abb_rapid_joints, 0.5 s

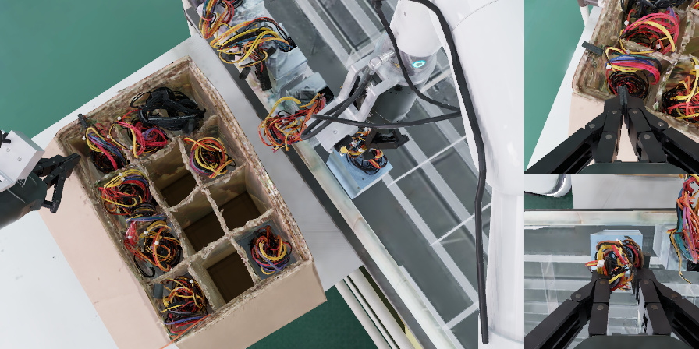R joints -31 71 2 38 -6 -84 -24, 397 -301 358, -12 13 -98, 98 16 -9, 19. L joints -100 60 50 -36 82 72 -17, 571 113 293, 30 -60 -74, -89 -45 0, 0. Camera 233 -63 1305, 19 -9 -98, -42 -91 0
T_ROB_R: MoveAbsJ [-31.4,71.4,2.4,38.2,-5.9,-84.5,-23.6], vmax, fine, tool0;
T_ROB_R: g_MoveTo 18.6;
T_ROB_L: MoveAbsJ [-100.0,59.8,50.4,-35.6,81.9,72.3,-17.3], vmax, fine, tool0;
T_ROB_L: g_MoveTo 0.0;

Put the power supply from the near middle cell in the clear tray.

T_ROB_R: MoveAbsJ [-34.5,70.7,2.8,32.5,-5.5,-87.2,-24.8], vmax, fine, tool0;
T_ROB_R: g_MoveTo 0.0;
T_ROB_L: MoveAbsJ [-100.2,60.0,50.7,-35.0,82.1,72.5,-17.2], vmax, fine, tool0;
T_ROB_L: g_MoveTo 0.1;
